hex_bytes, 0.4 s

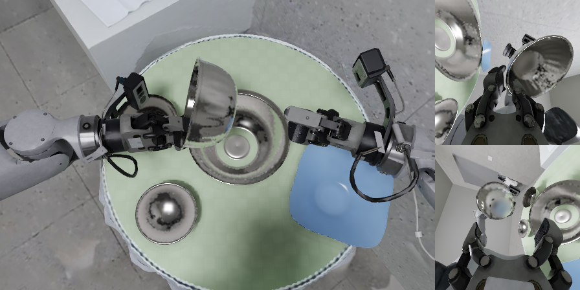R 107 483 224, -92 12 38, 24 93 28, 117. L -45 529 228, 99 3 14, 1 -99 15, 4. Camera 715, 0 94 34, 100 0 0

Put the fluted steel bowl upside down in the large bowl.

7BD7548769398D383004B7978108B469C7CE7A0FFF
